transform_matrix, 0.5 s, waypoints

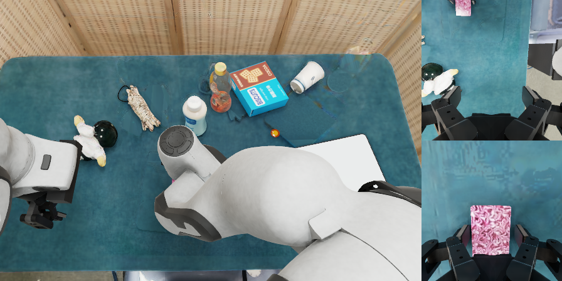R 420 25 13, 0 -1 -100, -100 2 0, 64. L 329 244 304, -2 0 -100, -100 2 2, 85. Camera 218 -29 867, 36 -2 -93, -1 -100 2
right matrix: -0.021 -1.000 0.000 0.420 -1.000 0.021 -0.013 0.025 0.013 0.000 -1.000 0.013; gripper: 0.064
left matrix: -0.024 -0.999 -0.022 0.329 -1.000 0.023 0.003 0.244 -0.002 0.022 -1.000 0.304; gripper: 0.085

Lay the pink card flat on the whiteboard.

right matrix: -0.021 -1.000 -0.009 0.418 -1.000 0.021 -0.014 0.025 0.014 0.009 -1.000 0.016; gripper: 0.015
